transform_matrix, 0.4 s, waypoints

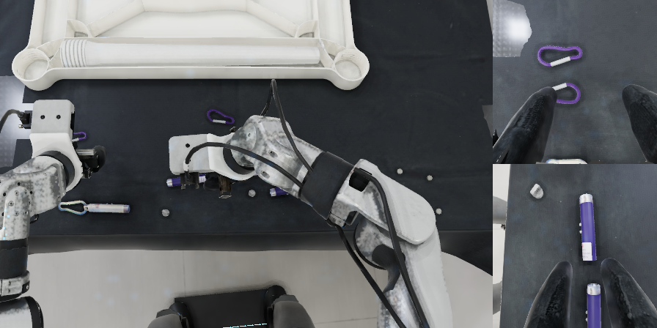R 318 15 41, 0 46 -89, 100 0 0, 22. L 374 207 47, 50 -4 -86, -8 -100 0, 54. Camera 149 -8 719, 26 -5 -96, -11 -99 3
right matrix: 0.003 1.000 -0.001 0.318 0.889 -0.002 0.457 0.015 0.457 -0.002 -0.889 0.041; gripper: 0.022
left matrix: 0.861 -0.079 0.502 0.374 -0.069 -0.997 -0.038 0.207 0.503 -0.002 -0.864 0.047; gripper: 0.054

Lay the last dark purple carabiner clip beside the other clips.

right matrix: 0.137 0.988 0.073 0.316 0.865 -0.155 0.477 -0.022 0.483 -0.003 -0.876 0.055
left matrix: 0.837 -0.150 0.526 0.383 -0.123 -0.989 -0.086 0.154 0.533 0.008 -0.846 0.057; gripper: 0.053
